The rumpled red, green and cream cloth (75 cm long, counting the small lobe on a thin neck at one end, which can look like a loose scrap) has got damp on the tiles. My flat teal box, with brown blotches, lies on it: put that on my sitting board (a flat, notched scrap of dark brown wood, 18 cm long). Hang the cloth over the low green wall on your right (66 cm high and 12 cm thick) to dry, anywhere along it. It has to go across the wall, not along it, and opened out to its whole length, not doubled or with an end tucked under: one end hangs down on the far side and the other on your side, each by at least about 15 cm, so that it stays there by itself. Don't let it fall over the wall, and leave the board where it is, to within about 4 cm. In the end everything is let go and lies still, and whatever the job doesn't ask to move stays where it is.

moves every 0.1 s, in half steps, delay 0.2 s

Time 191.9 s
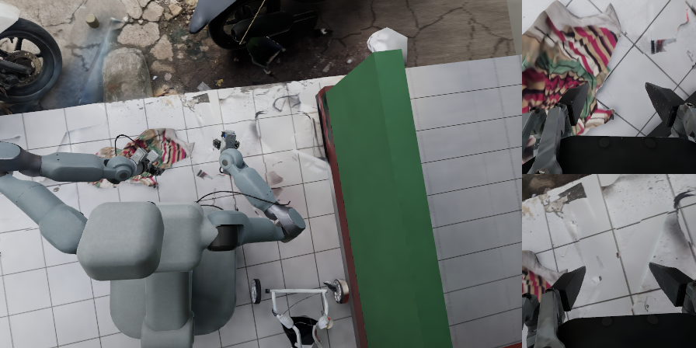C582 R502875306495591540600507497081e565795207 L425873274533594511574481436071e325754262

R456520515487484502500 L471456498489484478500
R463518514492488502500 L470466505492488485500
R464520513492490502500 L470466505495488484500
R454524510487486502500e507472590 L469458499491484479500
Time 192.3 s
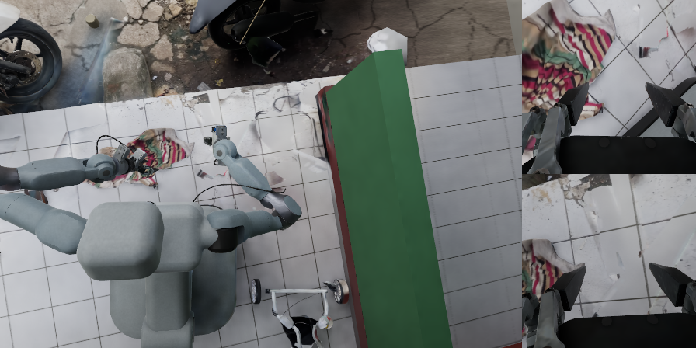C582 R490878309487593533599511507081e562797219 L419866273545589508577466446071e314747246

R467518512490488502500e507472581 L470468502492486485500
R474520515491490500500 L472466506493486483500
R461528513487488502500 L465460502491484479500
R467522512492490502500e492474570 L463470505494486486500
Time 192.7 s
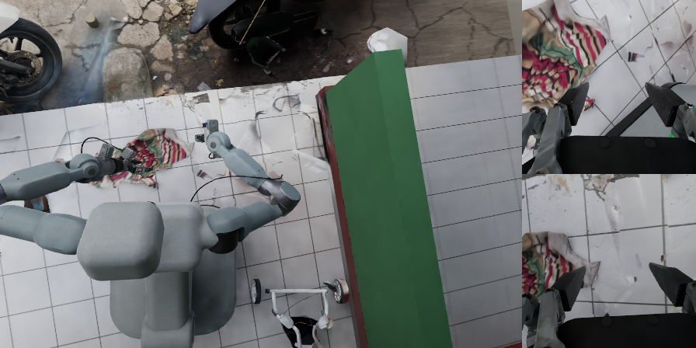C582 R479881312481595525597516516081e561795233 L415858272556583506576452456071e309743231

R475526514493492501500 L468470505494486486500
R463534510487490502500 L468460501491484479500
R469528511490492502500e482470572 L468470505492486485500
R480528517492492498500e480466571 L467470507492486485500
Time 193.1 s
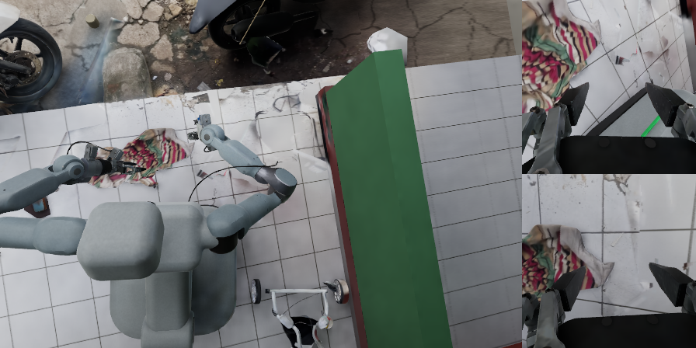C582 R468885314474595517595521524081e557792246 L409851270567574506572439467071e307740216

R467534514490490502500 L467458503491484479500
R473528513493492501500 L465470506492486485500
R481534515493494501500e468470560 L466470505492488485500
R470540514490490502500e454464573 L464460504491484479500
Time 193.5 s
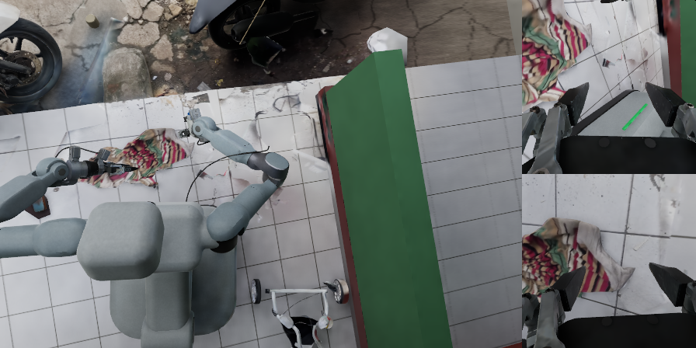C582 R456889316470595508591526532081e550788261 L403844270576565508565427480071e307738204

R482532517494492499500 L466472505494486486500
R488532518494496499500 L469476504493488487500e504482480
R485534515493496501500e454476548 L472470501492488485500e503480486
R483530516494496499500e451472549 L467478498492488489500
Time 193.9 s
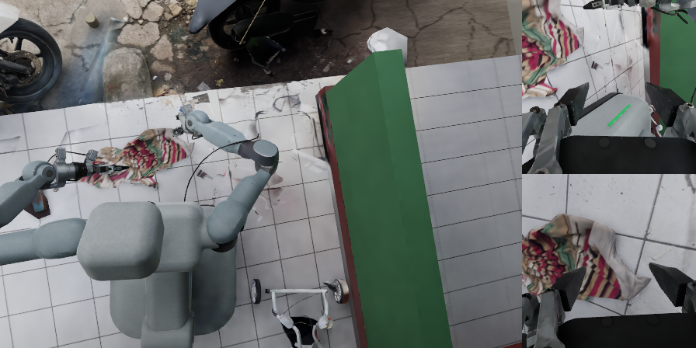C582 R446895317466594499587531538081e540784274 L397836269584554512555417491071e308736196

R501524519497498496500 L476486499493492492500
R515516515 L481484501496492491500
R521510511 L482484500496492491500
R520508509e497466523 L483488498497494494500e501484498
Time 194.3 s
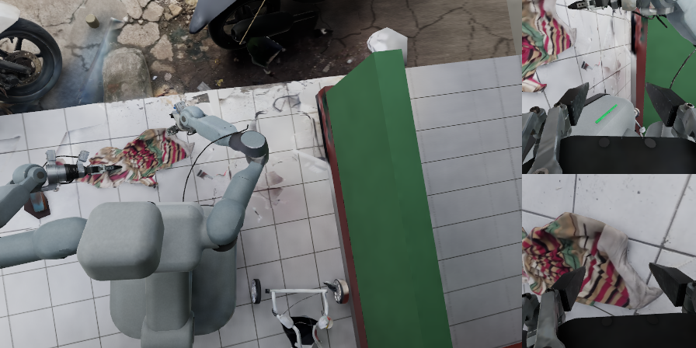C582 R440898318466594494584534542081e532781281 L393832269587548515548413499071e308734193

R519506508e494456528 L487492500496496495500e499484506
R524506510 L487494500496496495500
R522506509 L488492501498496495500
R512504504e492470519 L488492501498496495500
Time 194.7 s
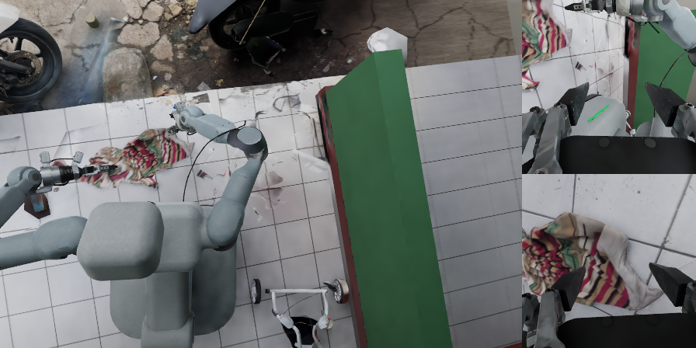C582 R441899318466594494585533542081e530776284 L390829268589543517543410504071e309732192

R507502504e486458526 L489494499497496496500
R508500506 L492498498e500488504
R505500503 L496502500e498490508
hold
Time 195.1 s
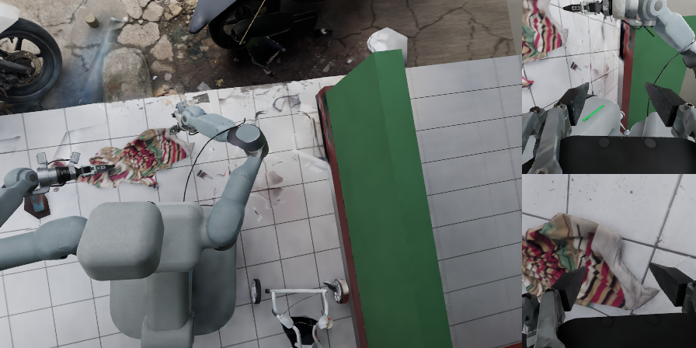C582 R442899319467594495585533540081e529773286 L388827268590540519540408506071e309731191

hold
hold
hold
hold
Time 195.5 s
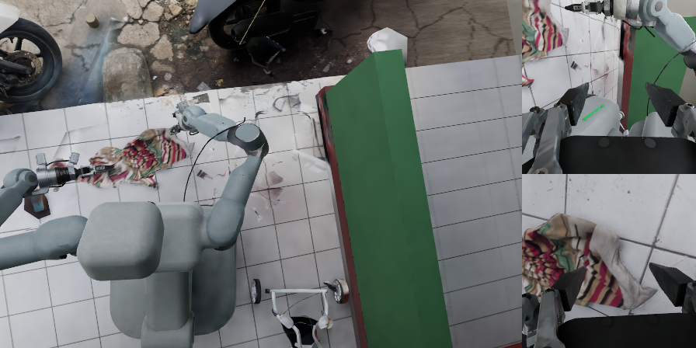C582 R443899319467594495586532540081e529772286 L388827268590540519540408507071e309730192

hold
hold
R489524499
R483544498
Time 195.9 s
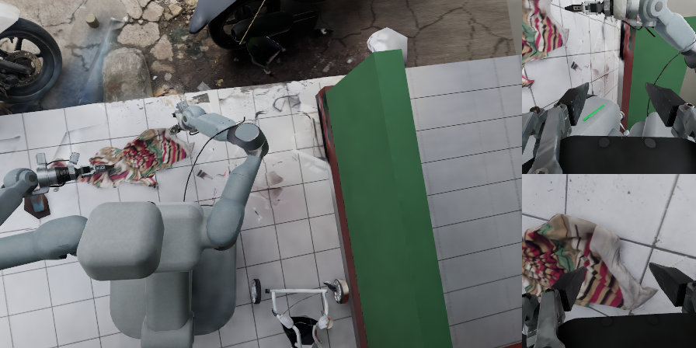C582 R443899319467594495586532540081e528772287 L388827268590540519540408506071e309730192

R487546495
R494538499e467510507
R495532502e468502508
R496528500
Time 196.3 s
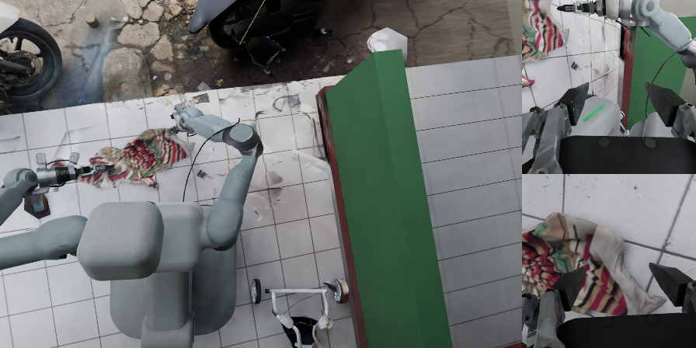C582 R440906318466594495585533540081e524776287 L388827268590540519540409506071e309730192

R499524502500498500500
R498520499
R500518500
R500514500
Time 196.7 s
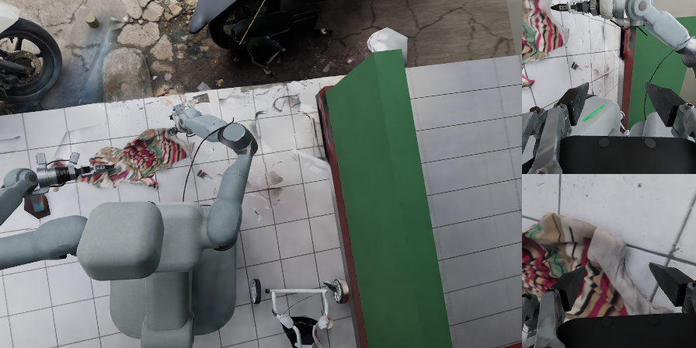C582 R438910318466594495585533541081e519777287 L388827268590540519540409506071e309730192

R499516497e485498503
R504518497e484498505
R506512501
R504506505
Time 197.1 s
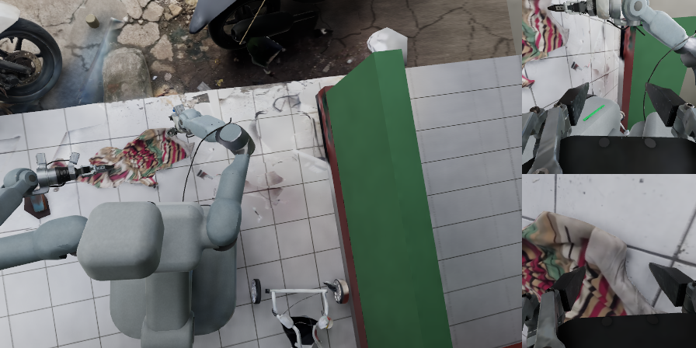C582 R437913318466594494585534541081e516778287 L388827268590540519540409506071e309730192

R501502503
hold
hold
hold
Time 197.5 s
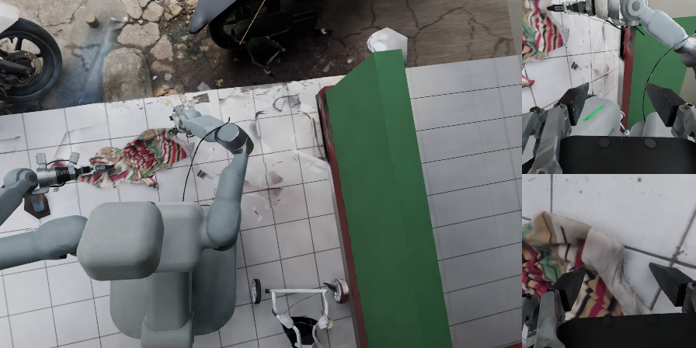C582 R437914318466594494585533541081e515778288 L388827268590540519540409506071e309730192

hold
R501504498
R499506497
R496508498
R496508498500500500460
R498506499500500500460
R503506499501500498460
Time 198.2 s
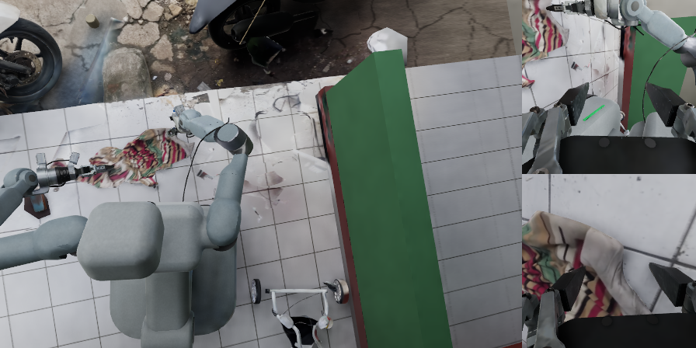C582 R437915318466594494585534541077e514779288 L388827268590540519540409506071e309730192

R509506500502500496460
R503504495501500498460
R502504492500500500466
R502506492498500499480
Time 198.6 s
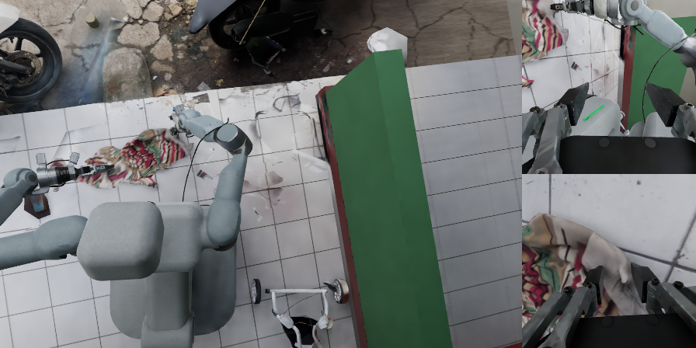C582 R437915319466594495585533541027e514779287 L388827268590540519540409506071e309730192

R504506493498500499480
R504506493498498499480
R504506493
R504506493
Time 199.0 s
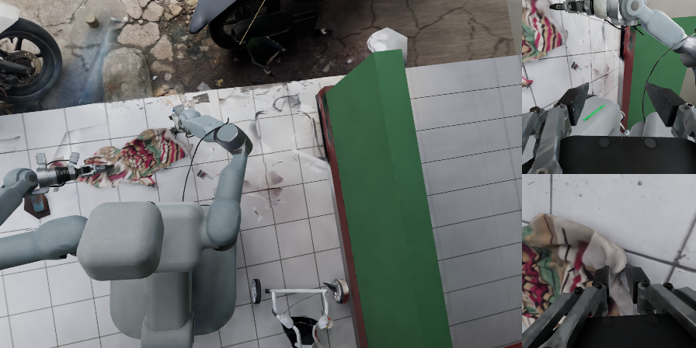C582 R437915319466594495585533541020e514779287 L388827268590540519540409506071e309730192

R504504493
R504504493
R500500500
hold
hold
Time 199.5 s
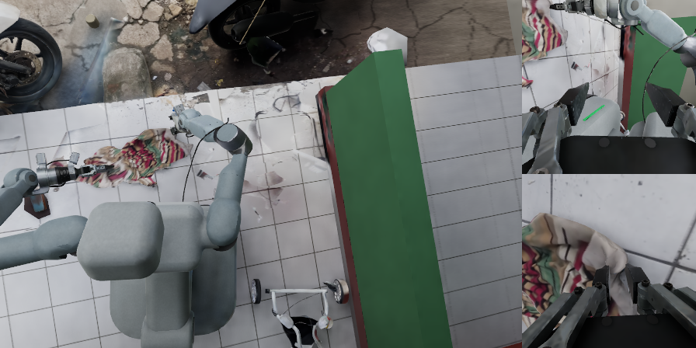C582 R437915319466594495585533541020e514779288 L388827268590540519540409506071e309730192

hold
hold
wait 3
R520492497505492503490
R537484495510484503490
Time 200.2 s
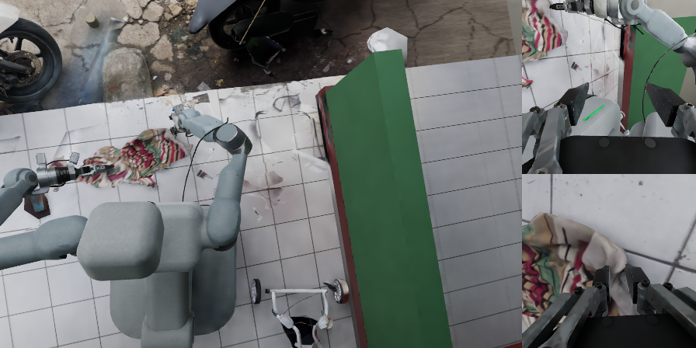C582 R436915319466594495585533541020e514778288 L388827268590540519540409506071e309730192

R558474492512476502490
R560466493514472503483
R542474493510480503484
R543474491510480503486
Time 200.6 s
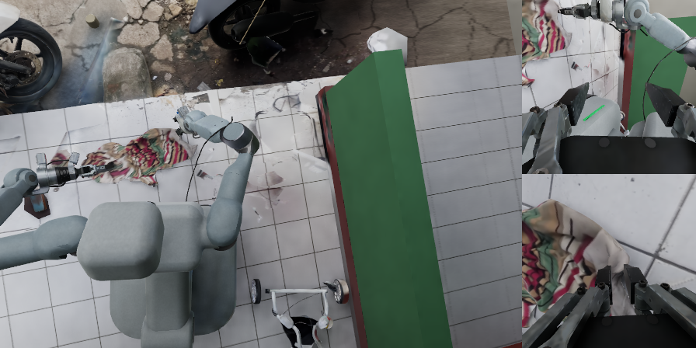C582 R447911318465594497577530557014e522773288 L388827268590540519540409506071e309730192

R549468490513474505487
R546474495510480503488
R544474494508484502489
R548468491510482503489
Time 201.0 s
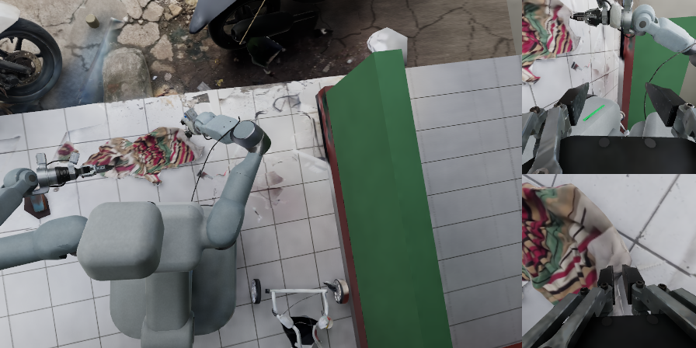C582 R455907317464593499568527568011e530766288 L388827268590540519540409506071e309730192

R563468493510482503490
R562466490507488504490
R560464489505494503490
R563464488
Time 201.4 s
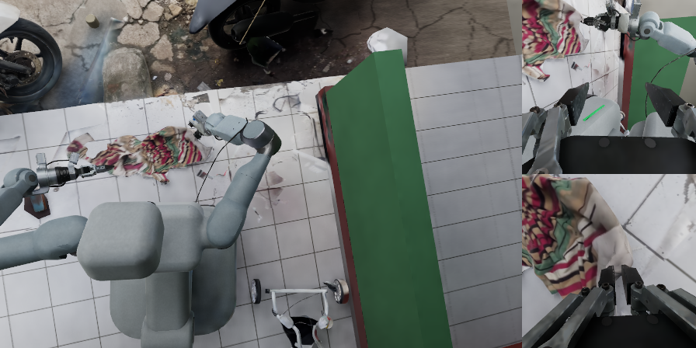C582 R466902316462593501559523578010e538759287 L388827268590540519540409506071e309730192

R539474491e544482476
R538474493502500501491e547486471
R546468490
R562464490502504501491
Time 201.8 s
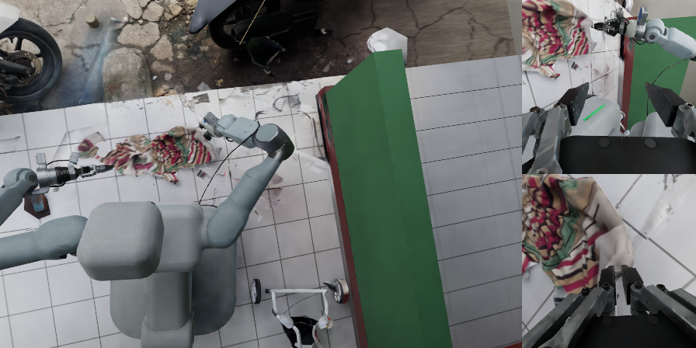C582 R478896314462593502557521579009e548753282 L388827268590540519540409506071e309730192

R540474497
R537474495
R547468493501502503491
R567466493502506501491e554474449
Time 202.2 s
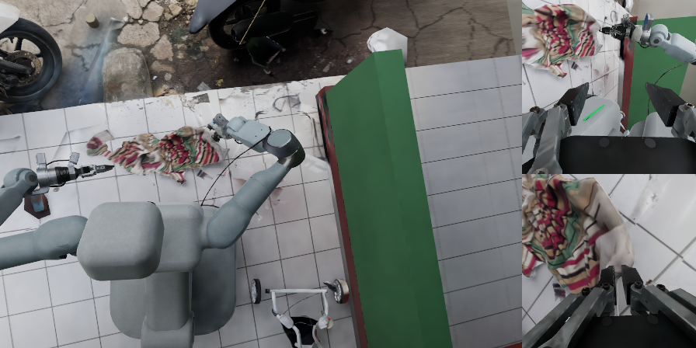C582 R488891312462592504559521578009e557748276 L388827268590540519540409506071e309730192

R541476495e539486462
R534474495
R543466496503502504491
R566464494504506502491
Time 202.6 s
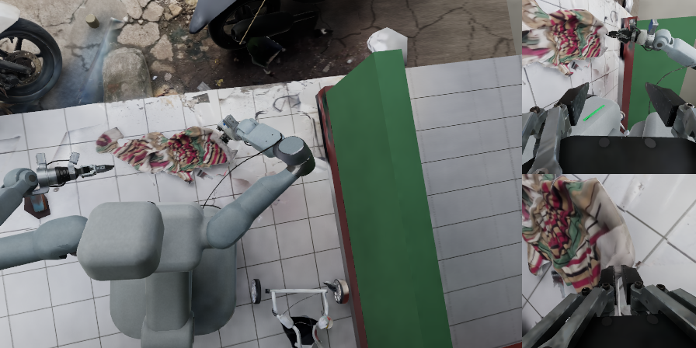C582 R498886310462592505560521577009e564744269 L388827268590540519540409506071e309730192

R541476495
R536472496
R546464495502500501491
R568462495e539484435
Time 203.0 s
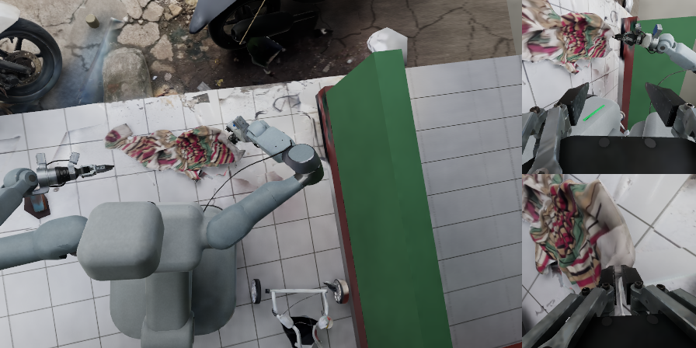C582 R509880308461592506561521576009e571739260 L388827268590540519540409506071e309730192

R540474497502502501491e527494453
R550462499504504500491
R573444496
R598436495504504500491
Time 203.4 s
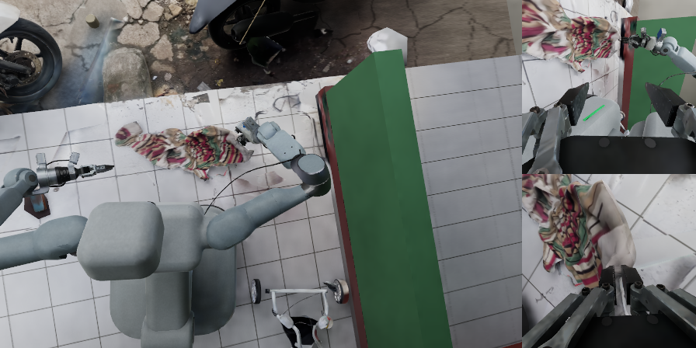C582 R519875307462592508563520575009e577737251 L388827268590540519540409506071e309730192

R595434496
R597434497505502498491
R598434500505502498491e523510401
R594432498504504500491e517518405
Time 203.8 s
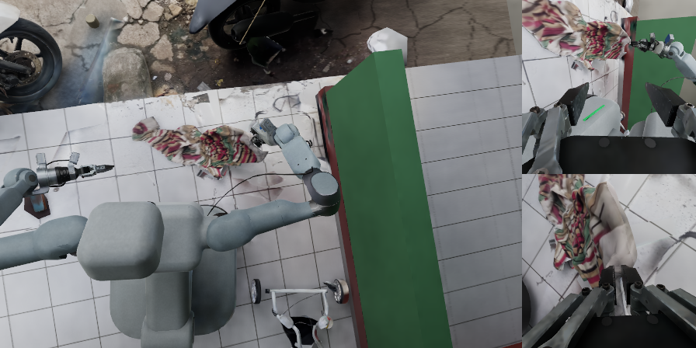C582 R540862304463592510563517576009e583733233 L388827268590540519540409506071e309730192

R597432501507504499491
R594426502506504497491
R591422503506504497491
R582412507506502494491
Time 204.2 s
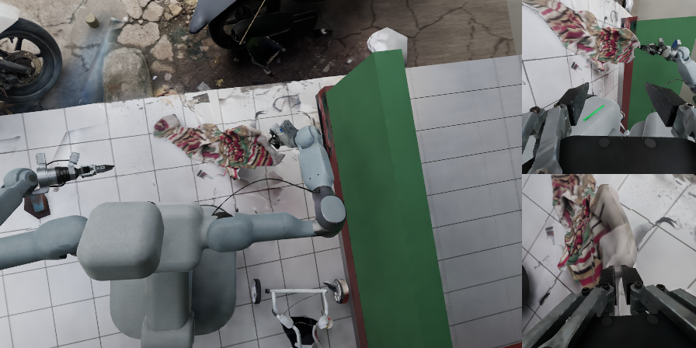C582 R558851301464593511564515575009e586736217 L388827268590540519540409506071e309730192

R580408506505502491491
R572402509506502489491
R570400508506502489491
R568398509506502489491
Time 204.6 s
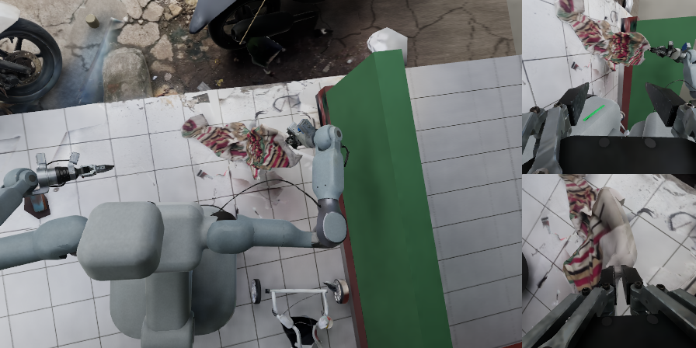C582 R575835300470595513565511575009e586740207 L388827268590540519540409506071e309730192

R569398507507502488491
R567398506508502486491e498492490
R563396504506502485491e501470494
R561396501504502484491
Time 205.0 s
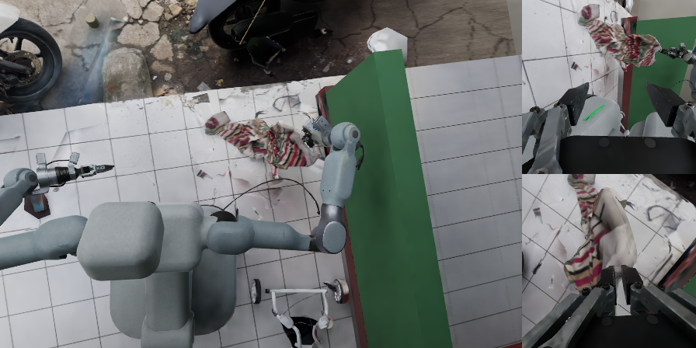C582 R589816300479597515566503575009e586741203 L388827268590540519540409506071e309730192

R559394500505502482491
R564380498504500480491e491398495
R572362500504500475491e486380497
R575346504504500471491e480370503
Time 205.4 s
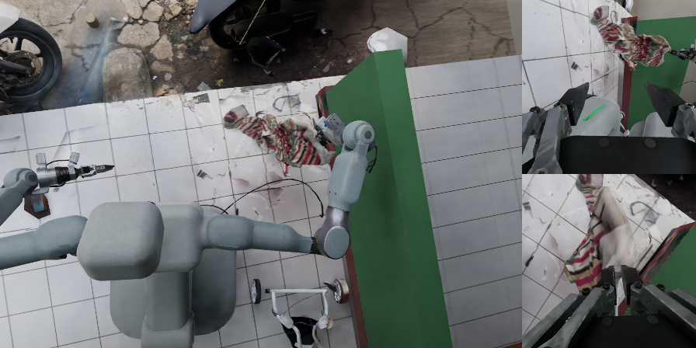C582 R598801300488598518568495574009e585733201 L388827268590540519540409506071e309730192

R574336510503498468491e475368509
R565338514503498468491e469378511
R553362510504500471491
R547388498502502474491
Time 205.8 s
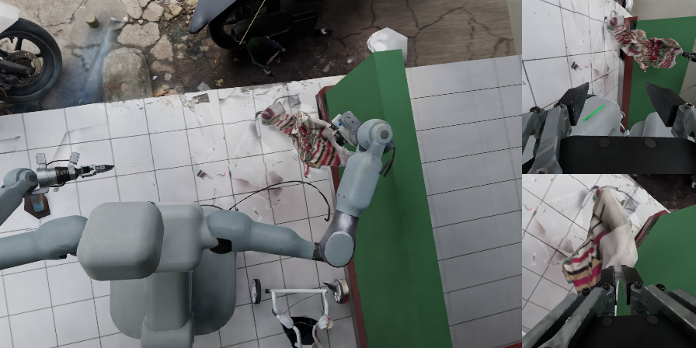C582 R613772299506598520566481573009e581712200 L388827268590540519540409506071e309730192

R544388494501502476491e459412501
R546384495502502474491e451402503
R551384493502502471491
R549390492501502473491
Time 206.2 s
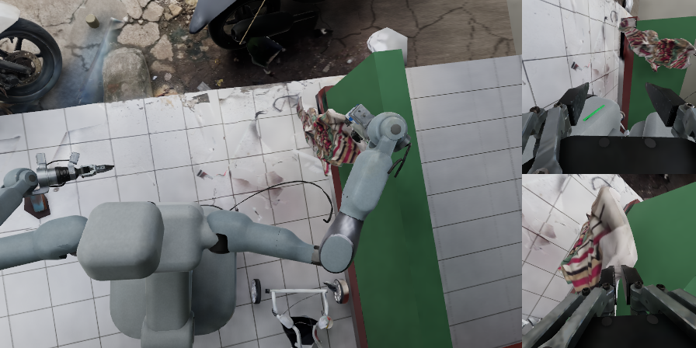C582 R621753298521596521563471572009e575697201 L388827268590540519540409506071e309730192

R553390494502502471491e450430509
R558390492501500469491e442426510
R566392487498502465491
R567398488497502467491
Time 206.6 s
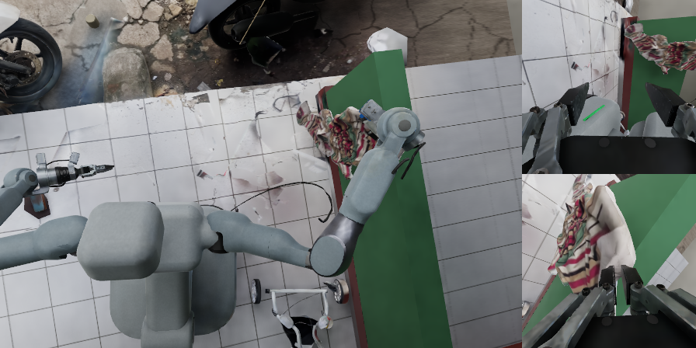C582 R631732297539589521556458571009e567684202 L388827268590540519540409506071e309730192

R566400490499500468491
R576404493502498467491e464464513
R586412496502496467491e469470515
R584438490500498470491
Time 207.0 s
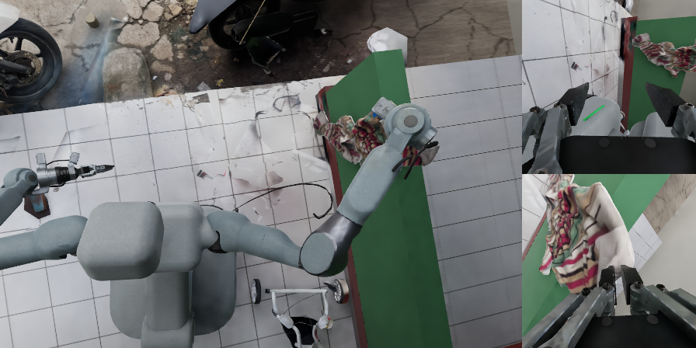C582 R644713295559578521545447572009e560676205 L388827268590540519540409506071e309730192

R576458493501498478491
R569468498500496482491
R546476499500498487491
R548484499502498488491
